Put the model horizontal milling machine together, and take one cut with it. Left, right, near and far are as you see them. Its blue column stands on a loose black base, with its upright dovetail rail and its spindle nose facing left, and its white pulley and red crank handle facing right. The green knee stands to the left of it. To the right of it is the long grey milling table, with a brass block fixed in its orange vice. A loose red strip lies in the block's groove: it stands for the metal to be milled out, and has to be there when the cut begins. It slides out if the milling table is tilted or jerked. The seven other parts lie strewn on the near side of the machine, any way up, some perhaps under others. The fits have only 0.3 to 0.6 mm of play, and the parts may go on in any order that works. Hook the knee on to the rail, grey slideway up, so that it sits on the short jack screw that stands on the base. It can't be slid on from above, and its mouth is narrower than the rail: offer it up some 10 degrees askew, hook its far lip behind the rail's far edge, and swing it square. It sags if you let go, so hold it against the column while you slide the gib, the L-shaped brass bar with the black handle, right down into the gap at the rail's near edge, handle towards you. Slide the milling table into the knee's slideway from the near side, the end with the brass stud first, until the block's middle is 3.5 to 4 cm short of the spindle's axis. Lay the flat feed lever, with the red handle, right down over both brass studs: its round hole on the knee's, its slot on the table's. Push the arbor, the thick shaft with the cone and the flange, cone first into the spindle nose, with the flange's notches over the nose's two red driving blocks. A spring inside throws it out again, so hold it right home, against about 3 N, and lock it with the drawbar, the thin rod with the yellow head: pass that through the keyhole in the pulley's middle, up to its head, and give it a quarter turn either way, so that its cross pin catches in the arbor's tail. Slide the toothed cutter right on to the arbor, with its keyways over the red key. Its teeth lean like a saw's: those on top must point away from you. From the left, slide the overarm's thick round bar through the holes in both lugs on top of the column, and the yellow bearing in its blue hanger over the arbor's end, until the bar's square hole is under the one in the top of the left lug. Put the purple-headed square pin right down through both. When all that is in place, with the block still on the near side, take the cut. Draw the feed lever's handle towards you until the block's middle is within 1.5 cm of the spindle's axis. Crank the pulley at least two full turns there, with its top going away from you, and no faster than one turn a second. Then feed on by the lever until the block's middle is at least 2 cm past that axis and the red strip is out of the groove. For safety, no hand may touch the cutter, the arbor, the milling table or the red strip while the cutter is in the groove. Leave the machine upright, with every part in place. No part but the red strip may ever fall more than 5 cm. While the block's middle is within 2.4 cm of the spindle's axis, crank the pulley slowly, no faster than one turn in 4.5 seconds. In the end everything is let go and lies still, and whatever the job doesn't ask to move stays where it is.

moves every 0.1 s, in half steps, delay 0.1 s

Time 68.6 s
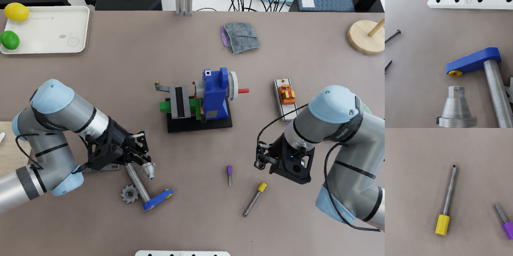C570 R557678283480595477409491541033 L470677287553580471418540459022

R525512485476530495500
R516506493486518497500
R510504497494510498500
R506502500
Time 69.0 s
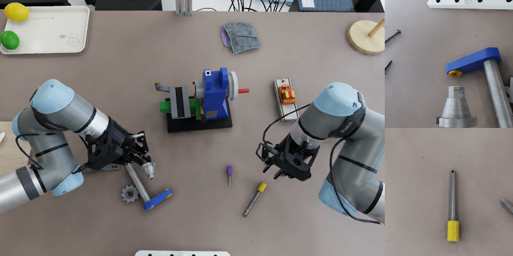C570 R561680280478593469417499555033 L470677287553580471418540459022

R504502502
hold
hold
hold
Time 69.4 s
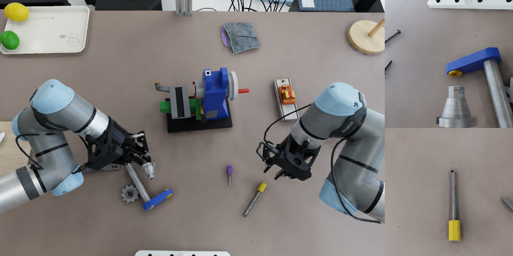C570 R561681280478592469418500557033 L470677287553580471418540459022

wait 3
R489516483498502500500
R469546450496506502500
R460562430496508502500
R464554436496508502500
R475540451498506502500
